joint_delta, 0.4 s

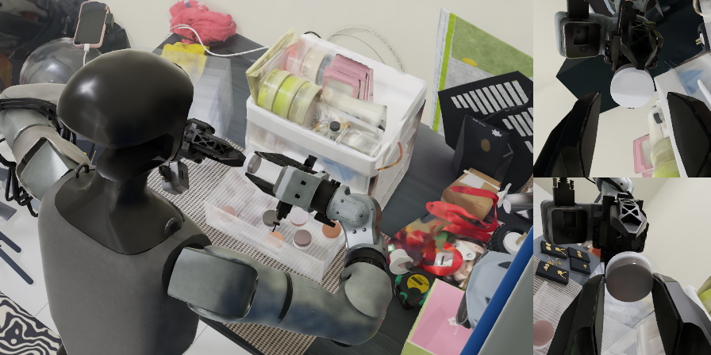R joints -52 -49 52 18 40 -55 55, 241 -8 234, -12 99 -2, 80 11 58, 29. L joints -49 74 -54 -14 62 -24 38, 236 22 234, 17 -98 3, 49 5 -87, 43. Camera -275 -425 1093, 47 37 -80, 61 -79 0

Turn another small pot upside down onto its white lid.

R333453522466461597595489 L345547486778416121672501
